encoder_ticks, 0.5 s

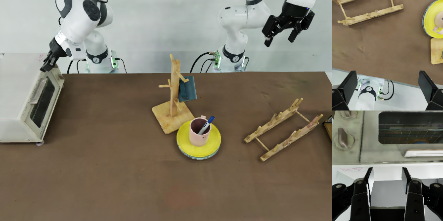R joints 16 -35 -3 -150 -46 99 -61, 346 -504 235, 1 -72 -69, 100 -1 2, 46. L joints -3 -18 -2 -104 -1 85 -17, 437 361 403, 0 0 -100, 25 -97 0, 87. Camera 1066 -35 892, -59 2 -81, 3 100 1
2226,1654,2016,339,1520,3174,1355,46,2012,1840,2023,860,2037,3017,1851,87

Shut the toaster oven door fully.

2246,1665,2050,415,1579,3094,1334,87,2012,1840,2023,860,2037,3017,1851,87
